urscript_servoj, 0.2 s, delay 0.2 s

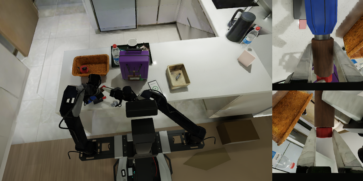R joints 54 157 -88 -70 8 -135, 381 218 136, 49 87 -1, -58 33 75, 27. L joints -15 110 -56 9 9 -133, 365 266 112, 42 4 -91, 77 52 38, 34. Camera -141 27 1065, 46 -3 -89, -10 -100 -2
servoj([0.9373, 2.7437, -1.5288, -1.2176, 0.1315, -2.3483]) # right
rq_move(184) # right
servoj([-0.2537, 1.9150, -0.9719, 0.1625, 0.1604, -2.3278]) # left
rq_move(167) # left

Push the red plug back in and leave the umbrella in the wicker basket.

servoj([0.9229, 2.7109, -1.4694, -1.2259, 0.1545, -2.3450]) # right
rq_move(255) # right
servoj([-0.2650, 1.9123, -0.9693, 0.1581, 0.1411, -2.3294]) # left
rq_move(255) # left
